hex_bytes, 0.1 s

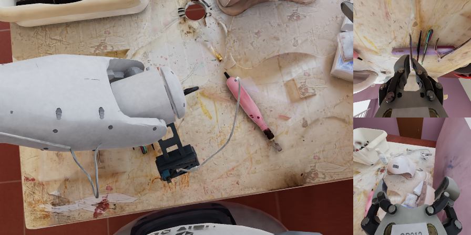R 275 665 357, -38 29 88, 92 1 39, 126. L -97 817 196, -8 98 17, -93 -1 -38, 4. Camera 859, -6 97 22, 100 6 0

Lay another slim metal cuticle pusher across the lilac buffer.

80080080080080080000080E7F48358148037E3FFF
